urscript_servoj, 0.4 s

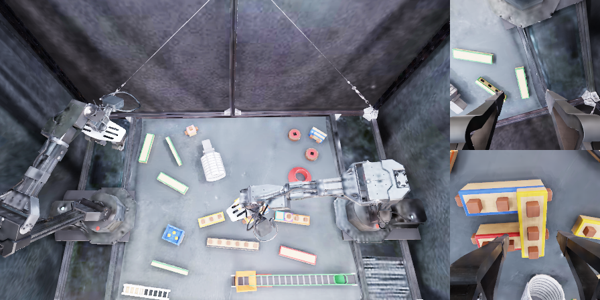R joints -1 17 9 -2 60 -120, 13 -37 63, 3 5 -100, -51 86 3, 55. L joints 69 -29 27 0 91 -2, 189 402 235, 0 0 -100, 34 94 0, 56. Camera -188 18 1056, 40 2 -92, 0 -100 -2
servoj([-0.0235, 0.3048, 0.1526, -0.0344, 1.0433, -2.0993]) # right
rq_move(20) # right
servoj([1.2059, -0.5007, 0.4732, 0.0055, 1.5911, -0.0272]) # left
rq_move(14) # left

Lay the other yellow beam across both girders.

servoj([-0.0095, 0.3348, 0.0227, -0.0351, 1.1543, -1.8076]) # right
rq_move(15) # right
rq_move(13) # left
